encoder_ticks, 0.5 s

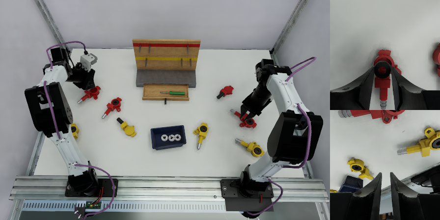R joints -6 94 77 -74 -1 42, 261 -307 125, -1 1 -100, -75 -67 0, 14. L joints 17 116 87 -34 33 47, 463 371 72, 52 -41 -75, -62 -79 0, 30. Camera -174 16 938, 50 0 -87, 1 -100 0
1978,3115,2920,1211,2039,2526,14,2240,3366,3037,1662,2427,2580,30

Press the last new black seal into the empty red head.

1978,3115,2920,1211,2039,2526,13,2240,3370,3023,1683,2457,2593,0
